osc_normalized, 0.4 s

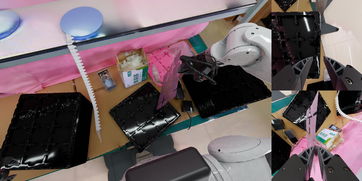R 369 -264 363, 31 33 -89, 42 80 44, 7. L 172 506 303, -2 -1 -100, -96 26 1, 41. Camera 121 32 872, 38 -12 -92, -29 -96 0

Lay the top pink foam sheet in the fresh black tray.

[-0.324, 0.480, -0.029, 0.044, -0.030, 0.564, 1.00, 0.000, 0.000, 0.000, 0.000, 0.000, 0.000, -0.04]
